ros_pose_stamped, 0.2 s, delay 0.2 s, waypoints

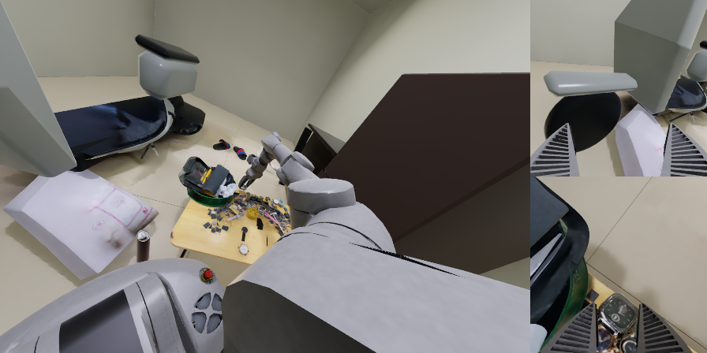R 467 -673 56, 19 -3 -98, -17 -99 0, 51. L 347 259 234, 94 -3 -34, 9 -94 32, 119. Base. Head -52 45. Camera 38 -29 653, 39 -77 -51, -66 -62 43
right_pose: {position: {x: 0.4670, y: -0.6728, z: 0.0563}, orientation: {x: 0.992, y: -0.084, z: 0.098, w: 0.009}}
right_gripper: {position: 0.0511}
left_pose: {position: {x: 0.3468, y: 0.2592, z: 0.2337}, orientation: {x: 0.810, y: 0.129, z: 0.563, w: 0.105}}
left_gripper: {position: 0.1192}
base: {forward: 0.0000, left: 0.0000, turn_left: 0.000}
head: {pan: -0.903, tilt: 0.793}

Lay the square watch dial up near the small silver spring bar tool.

right_pose: {position: {x: 0.4725, y: -0.6708, z: 0.0596}, orientation: {x: 0.991, y: -0.088, z: 0.098, w: 0.006}}
right_gripper: {position: 0.0469}
left_pose: {position: {x: 0.3468, y: 0.2593, z: 0.2336}, orientation: {x: 0.810, y: 0.129, z: 0.563, w: 0.105}}
left_gripper: {position: 0.1193}
base: {forward: -0.0008, left: 0.0004, turn_left: -0.001}
